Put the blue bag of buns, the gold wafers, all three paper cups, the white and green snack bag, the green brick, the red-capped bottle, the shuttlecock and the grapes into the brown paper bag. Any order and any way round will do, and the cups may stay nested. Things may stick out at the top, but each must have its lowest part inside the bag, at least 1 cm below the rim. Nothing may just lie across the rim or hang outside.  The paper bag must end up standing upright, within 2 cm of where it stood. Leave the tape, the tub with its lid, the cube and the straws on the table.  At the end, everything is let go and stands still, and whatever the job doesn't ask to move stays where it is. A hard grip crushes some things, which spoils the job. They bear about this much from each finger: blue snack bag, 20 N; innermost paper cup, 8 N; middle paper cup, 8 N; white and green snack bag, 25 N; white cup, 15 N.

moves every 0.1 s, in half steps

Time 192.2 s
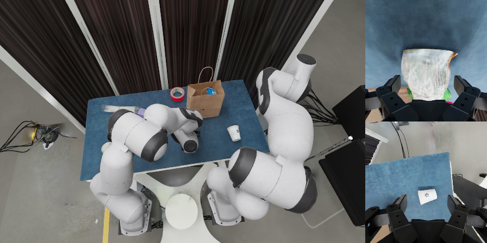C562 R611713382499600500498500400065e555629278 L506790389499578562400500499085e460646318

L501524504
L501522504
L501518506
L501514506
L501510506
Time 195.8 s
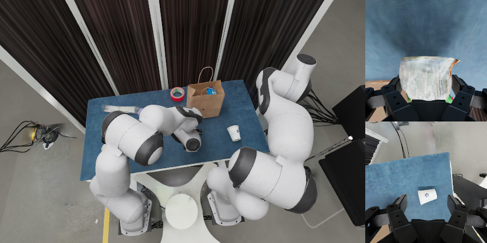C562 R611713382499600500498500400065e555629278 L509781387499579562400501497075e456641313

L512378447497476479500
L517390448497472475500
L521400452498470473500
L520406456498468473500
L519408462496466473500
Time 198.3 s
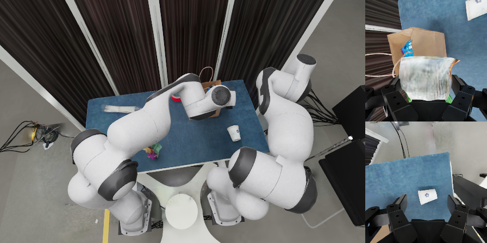C562 R611713382499600500498500400065e555629278 L535709395503586551501551414075e443630291

L531446569490452470500
L530446573490452470500
L530448575492452471500
L528450577492452471500
L527454579492452471500
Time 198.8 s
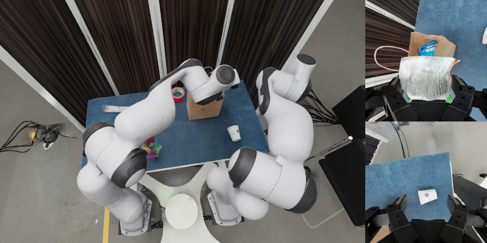C562 R611713382499600500498500400065e555629278 L539701408503587549535545418075e448633299

L525458580490452470500
L525462582490454470500
L523466582492454471500
L523472582492452471500
L519478579492452471500
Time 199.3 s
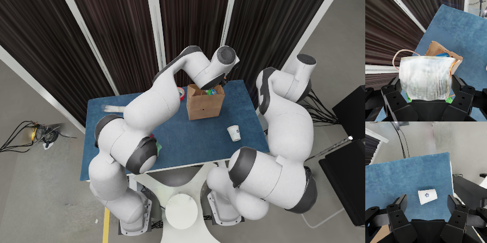C562 R611713382499600500498500400065e555629278 L541697423503589546564533431075e455638308

L518482575492452471500
L515490569492454471500
L512494560494456473500
L512492542495468479500
L510496532495470481500
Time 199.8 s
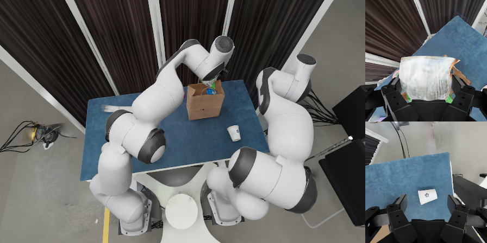C562 R611713382499600500498500400065e555629278 L541699435504590543583521449075e459644317

L509496523494472483500
L506492517496476485500
L504494515496478485500
L503494510496480485500
L503494508498480488500
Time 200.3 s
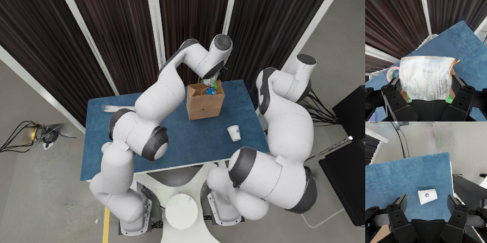C562 R611713382499600500498500400065e555629278 L541702438504591541591514461075e461647319

L503494507498482488500
L503496507498482488500
L505492505498486488500
L505490505499488490500
L508486503501492490500
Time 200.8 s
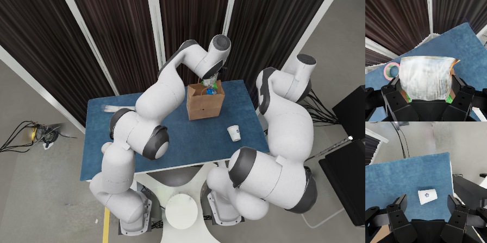C562 R611713382499600500498500400065e555629278 L540704439504591540594510468075e461647320

L510482503501496492500
L510480501501498492500
L510480501501498492500
L510480501501498492500
L510480503503498494500
L510480503503498494500
L510480503503498494500
L508480503503498494500
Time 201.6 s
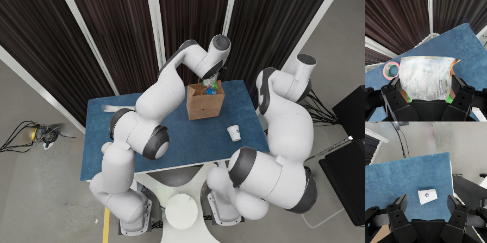C562 R611713382499600500498500400065e555629278 L540704439504592540595509469075e461647320

L508480503503498494500
L508482501503498494500
L510484499501498494500
L510486499
L508486499
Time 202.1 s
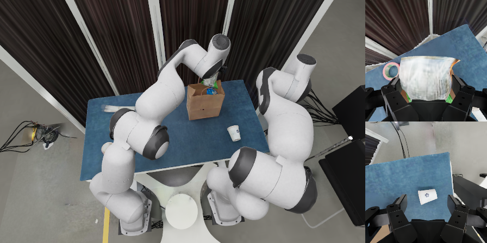C562 R611713382499600500498500400065e555629278 L540703439505591540595509469075e461647320

L508486499
L508488499
L508488499
L508488499
L508488499
L508488499
L506488499
L504490499
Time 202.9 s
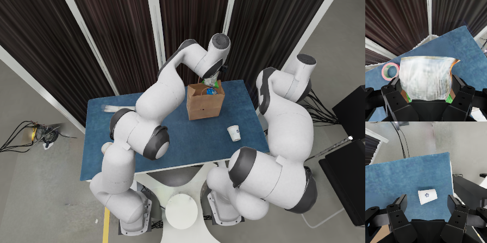C562 R611713382499600500498500400065e555629278 L541702439506591540595507470075e461647320

L502494498
hold
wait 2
L496508497504498499500
L492520497506498499500
L483546492512496498500
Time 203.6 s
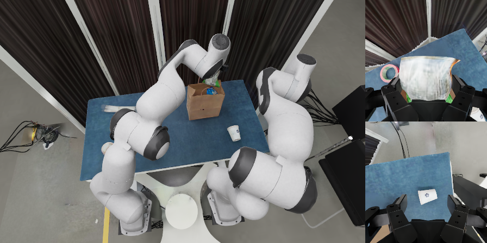C562 R611713382499600500498500400065e555629278 L542703440508590542596505471075e462647320

L470570484516494500500
L459582476516496500500
L452586467512498502500
L449578460510500503500
L449570460507502505500
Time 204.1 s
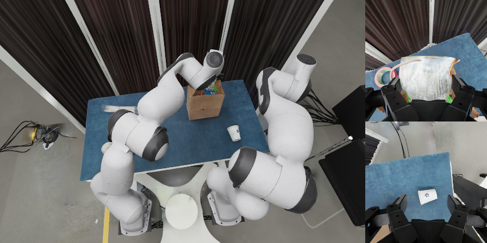C562 R611713382499600500498500400065e555629278 L539716441509586550597504474075e460645318

L454574457503502507500
L461572458503502507500
L469552463503502507500
L472544468503502508500
L472540470501502508500
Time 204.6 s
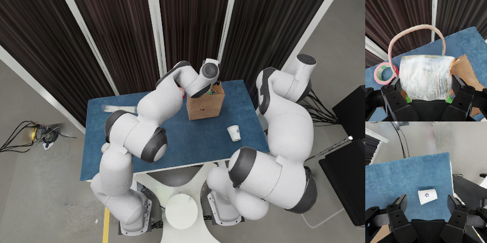C562 R611713382499600500498500400065e555629278 L535726438508585551597506475075e460644317

L476536472501502508500
L477534475503504508500
L477528479503504508500
L478526481503504507500
L478524483503502507500
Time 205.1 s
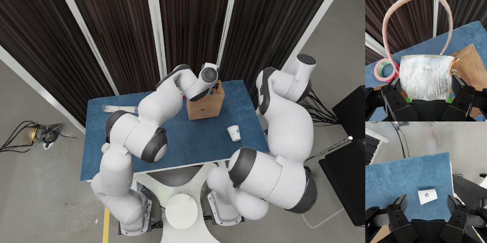C562 R611713382499600500498500400065e555629278 L533732436507586551596507475075e460644316

L482518485503502507500
L484516486503504507500
L484516486505504507500
L486514486503504507500
L486514486503504507500
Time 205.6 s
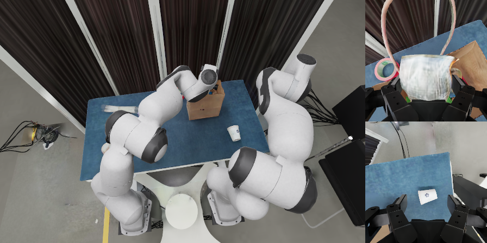C562 R611713382499600500498500400065e555629278 L532733436506585552596508475075e460644316

L486514486501504506500
L486514486501504504500
L486514486501502504500
L486514486501502504500
L486514486501502506500
L486514486501504506500
L486514486501504506500
L486514486501504506500
L486514486501504506500
L486514486501504506500
L486514486
L486512486
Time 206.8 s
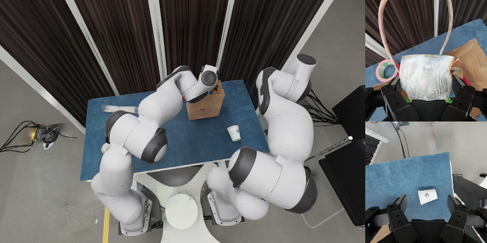C562 R611713382499600500498500400065e555629278 L532733435506585553596510473075e460644316

L488512488
L489510490
L491508495
L493506495
L493506495
L493506495498498500507
L493506495498498500507
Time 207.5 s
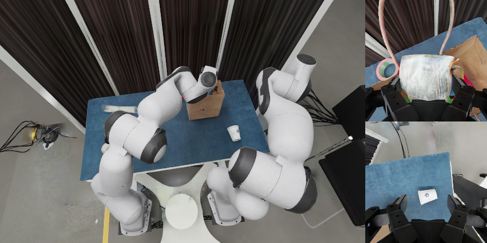C562 R611713382499600500498500400065e555629278 L531734434506585553596511473079e459644316

L493506495498498500507
L494500497
L496496499
L500492502
L501488504
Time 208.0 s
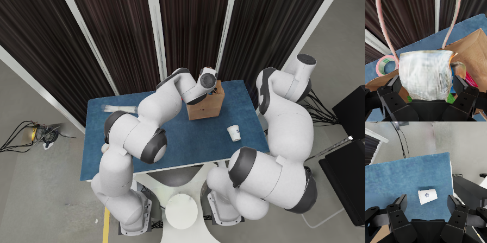C562 R611713382499600500498500400065e555629278 L530736433505586552596511473082e459643315

L501486504
L503486505
L503484505
L502474500
L503464494
L501442482
L500422470
L499396453
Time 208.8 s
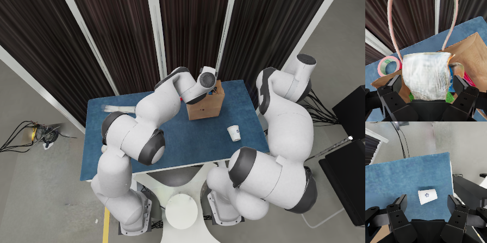C562 R611713382499600500498500400065e555629278 L530731432505585552596510473082e457641313

L498380439
L497382437495498503500
L497392437491498507500
L499428451480496511500
L505462466472496514500
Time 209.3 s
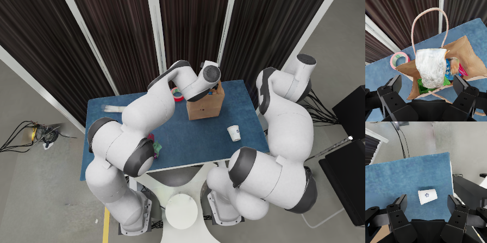C562 R611713382499600500498500400065e555629278 L527714423499587550596514477082e451636304

L512484484470496514500
L521494497470498514500
L530498504474498511500
L535500509477500509500
L537500509481502505500
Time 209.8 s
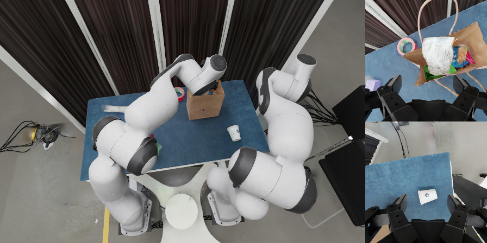C562 R611713382499600500498500400065e555629278 L524714420488592537596521479082e454637306

L537498509484504502500
L535494507488504498500
L534492505490504497500
L530490502490504497500
L530490500490504497500
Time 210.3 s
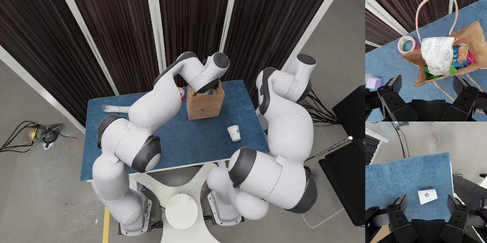C562 R611713382499600500498500400065e555629278 L525715421486593534595522480082e456639308

L530490500490506497500
L530492500493506495500
L530492500493506495500
L530492500493506495500
L530492500493506495500
L530492500493506495500
L530492500493506495500
L530492500493506495500
L526492504494504497500
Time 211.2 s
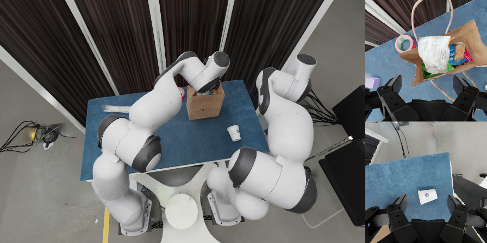C562 R611713382499600500498500400065e555629278 L527714420488594533595520477082e457639309

L519492507
L511494508
L505496507
L501498504
L499496504
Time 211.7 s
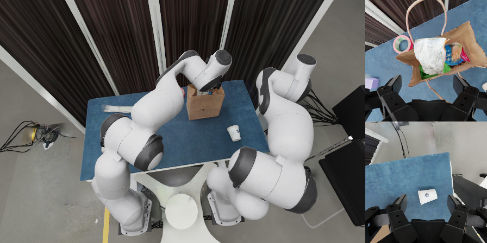C562 R611713382499600500498500400065e555629278 L528714421488594532595520477082e458640310

L499496504
L502496502
hold
hold
hold
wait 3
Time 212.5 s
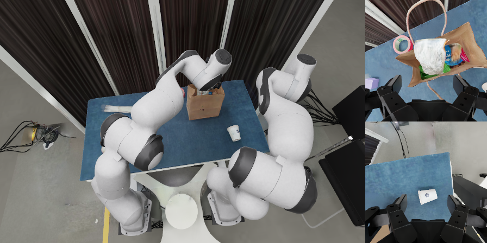C562 R611713382499600500498500400065e555629278 L529714421488594532595520477082e458640310

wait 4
L490500499
L482500497
L471500494
L463500491
L460500486
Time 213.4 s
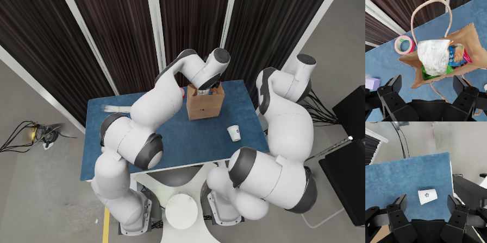C562 R611713382499600500498500400065e555629278 L526714422488594531595520477082e457640310

L462498483
L465496479
L467494477
L467494477
L469494479
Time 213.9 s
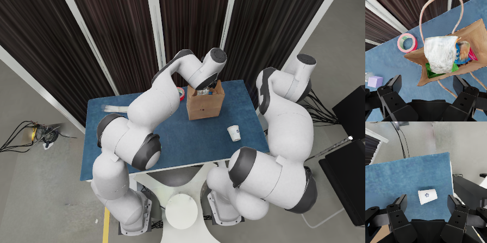C562 R611713382499600500498500400065e555629278 L522714422487594530595521477082e455639310

L471496480
L472496482
L476496482
L480496485
L484496486
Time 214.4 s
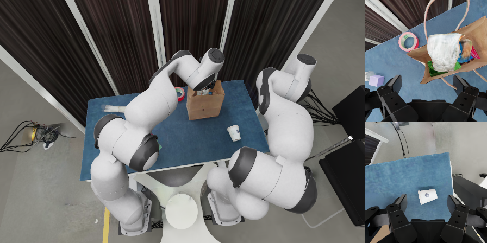C562 R611713382499600500498500400065e555629278 L520714421487595530595520477082e454638308

L486496486
L486498488
L486496488
L484498486
L484502488
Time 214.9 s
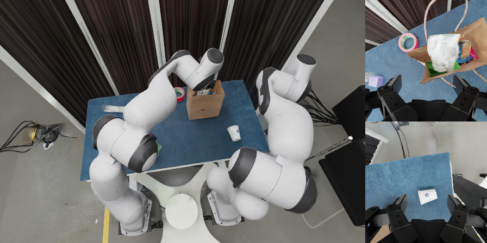C562 R611713382499600500498500400065e555629278 L520713421488594531595520477082e453637308

L486504488
L485506490
L487506490
L487504490
L487502492
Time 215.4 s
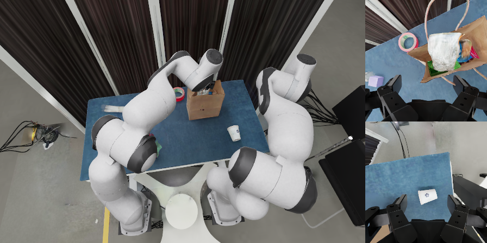C562 R611713382499600500498500400065e555629278 L520714420488594531595519477082e453637307

L489502492
L491500493
L493502493
L493502493
L493502495
L493502495
L493502495
L493502495
L493502495
L493500493
L495500493
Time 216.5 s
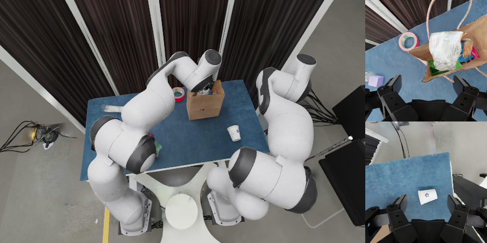C562 R611713382499600500498500400065e555629278 L519714420489594531595519477082e452637307

L497498495
hold
hold
hold
hold
R499504504500504500500 L491500495
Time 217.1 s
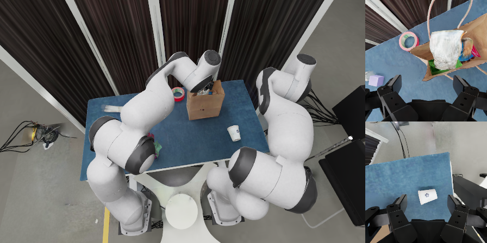C562 R611713382499600500498500400065e555629278 L518714419489594531595519477082e451636306

R499510508502508500500 L479498489498502500500
R499524518506518501500 L452498479
R498536526510526501500 L430494468496504499500
R496538526510528503500 L430494466494504499500
R496542528509530505500 L421494459494504497500
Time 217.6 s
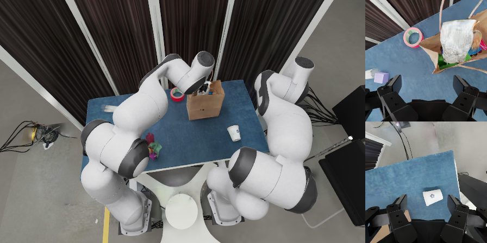C562 R611716384500600505490505401065e555629278 L510713416488595530595520474082e447633302

R496542532511532508500 L417494456492504497500
R499546536511536508500 L414496453493504495500
R501540533509530507500 L431498460493502495500
R501540533507530507500 L431498460495502495500
R501538536509532507500 L429498458493504495500
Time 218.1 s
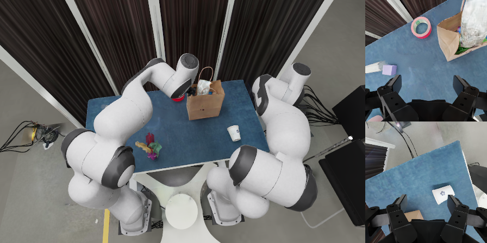C562 R609722388498599512474511404065e556629279 L495713409489596527594519472082e437630293

R500540540511536510500 L424498455493504495500
R499536534507530507500 L437496463495504495500
R497534534507530509500 L433494462495504495500
R495532538507532509500 L429494462495504495500
R494534542509534509500 L421494459493504495500
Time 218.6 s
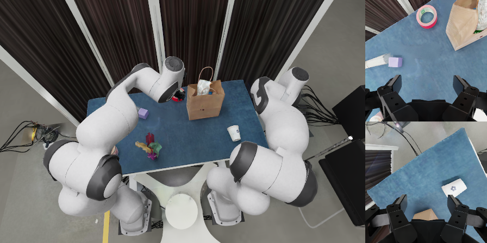C562 R609726393497598519458516411065e556628282 L481713403490597524593517468082e429628285

R493530537507528509500 L434494464495502495500
R490530539507526509500 L431492462493502495500
R486528542507528509500 L429492460493504495500
R483528546509530509500 L419492456492504497500
R484526540507526509500 L433492462492502497500
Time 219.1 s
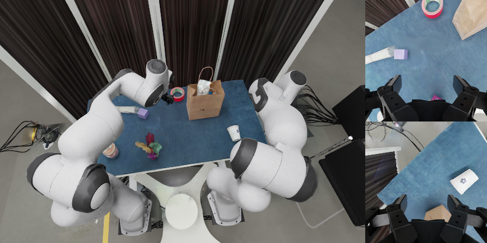C562 R608729397496597526444519419065e557628284 L467713397492598521592515465082e422628277

R484530538505524509500 L429490458492502497500
R485532536505522509500 L428488455492502497500
R483534536507524511500 L418488452492504497500
R485532532505520509500 L431488460492502497500
R484534530503520508500 L429486460492502497500
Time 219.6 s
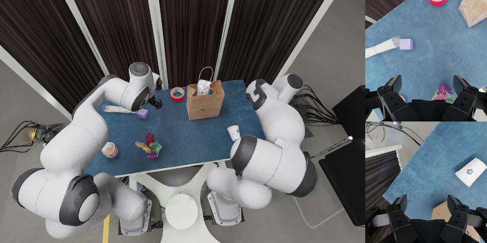C562 R606733401494595530435520426065e558628287 L454713390494598517591512462082e416630269

R484534530503520508500 L425486457492502497500
R482536530505522509500 L418486454492504499500
R484532528503518508500 L431486462494502499500
R485536522503516507500 L427486461494502499500
R485538520503516508500 L423486459494502499500
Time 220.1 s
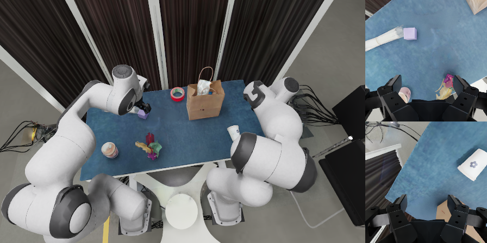C562 R604737403493594534429519433065e558628289 L441713384496599513590509458082e411632261

R483542518503518508500 L411486455494502499500
R486536516501516506500 L424486463
R486538516501516506500 L420484462496502501500
R485538518503516507500 L417484460496502501500
R483540518503516508500 L405484456495504503500
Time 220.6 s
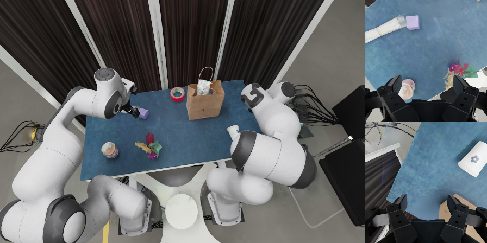C562 R602741404493593537423518439065e559628291 L428713377499600509590505456082e408635253

R486536516501514506500 L416484464
R488538512501512506500 L415484460497502504500
R488536510501512506500 L411486457497502506500
R487538506503512507500 L404486452495502505500
R489534507501510504500 L417486460497502506500
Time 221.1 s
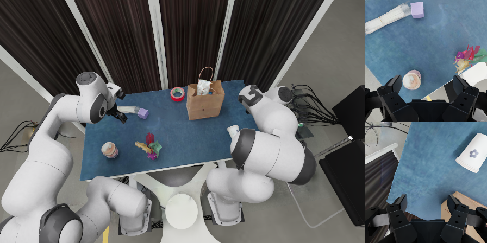C562 R599746404492592539419517444065e559628293 L414713371500600506588503453082e407638247

R492534503502508502500 L415486460497502506500
R492536503501508504500 L411486457495502505500
R490538503501510504500 L402488452495502505500
R492534503501508504500 L419486460495500505500
R492536503501508504500 L415486458
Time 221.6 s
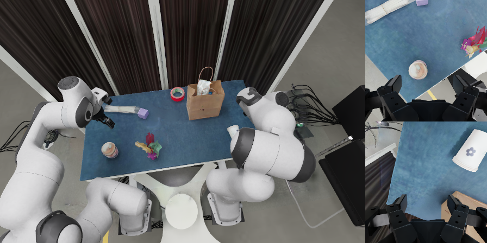C562 R597750402492591541415515449065e559628294 L401713364502600503587500450082e407640241

R492540501501508504500 L414486453495500505500e499518467
R492538501501508504500 L415486456495500505500e500518470
R489542494501510504500 L412486453495502503500
R487544492501512504500 L410484451
R484546486503512505500 L414482453497500506500
